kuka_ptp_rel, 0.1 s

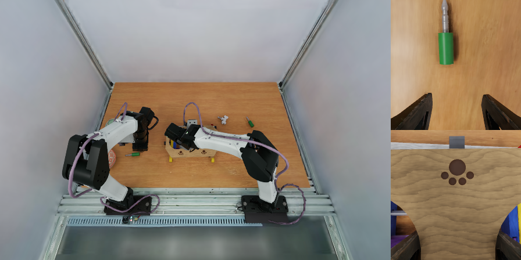R joints 60 114 87 -49 29 55, 286 17 95, 52 -7 -85, -1 -100 8, 60. L joints -15 93 59 -59 -12 -111, 261 273 71, 1 22 -98, 99 10 3, 47. Camera -107 4 858, 51 0 -86, 0 -100 0

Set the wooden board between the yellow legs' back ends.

R: GRIP(20.1)
L: PTP_REL {A1 -0.02, A2 -0.06, A3 -0.02, A4 0.02, A5 0.03, A6 0.11}
L: GRIP(47.6)
